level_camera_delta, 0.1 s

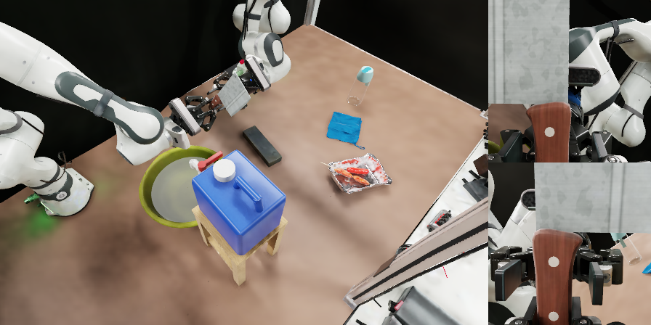R -102 681 717, 72 5 69, 56 55 -62, 28. L -100 653 699, -74 -8 -67, -52 -57 64, 62. Camera 1004, 0 82 57, 100 0 0

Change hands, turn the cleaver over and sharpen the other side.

R500500500500500500472 L500503496501500500499
